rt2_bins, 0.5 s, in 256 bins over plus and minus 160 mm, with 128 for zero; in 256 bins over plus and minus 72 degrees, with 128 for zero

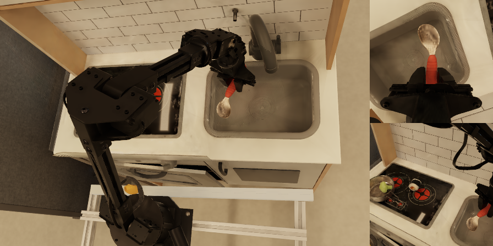R 302 -149 116, -1 0 -100, 41 91 0, 19. Camera -3 -250 767, 30 28 -91, 8 -96 -27

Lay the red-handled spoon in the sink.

0 130 121 79 126 125 126 255
